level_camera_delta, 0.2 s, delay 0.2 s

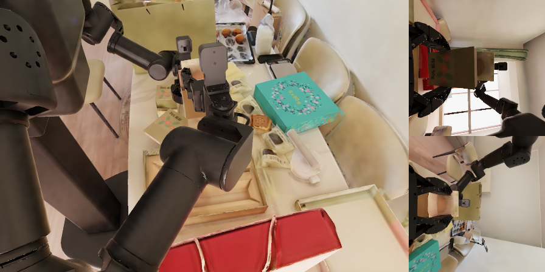R -15 426 532, -20 24 95, 98 -1 21, 47. L -22 537 539, 22 -27 -94, -97 -1 -23, 86. Camera 838, 0 80 60, 100 0 0

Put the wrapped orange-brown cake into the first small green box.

R497508508500500501496 L500500500500500500495
